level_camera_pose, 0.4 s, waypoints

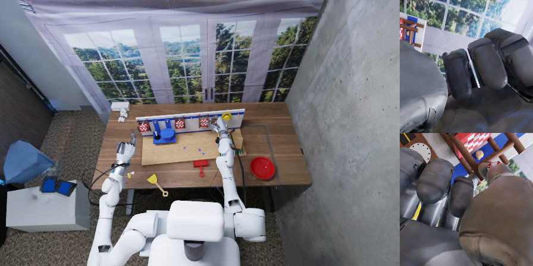R 61 1143 851, -67 53 51, -65 -10 -75, 6, tips -50 -150 238, -48 -162 238, -21 -128 155, -1 -126 152, 16 -134 143. L -429 1107 661, -50 41 76, 30 -75 59, 92, tips -85 121 215, -87 229 213, -33 154 119, -11 157 116, 4 170 108. Camera 1381, 0 83 55, 100 0 0
R515786463433553551435490425006t500500500i500500500m500500500r500500500l500500500 L393777415450541576530425559092t500500500i500500500m500500500r500500500l500500500

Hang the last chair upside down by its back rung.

R515788465433553551435491425000 L393777415450541576530425560094i500499500
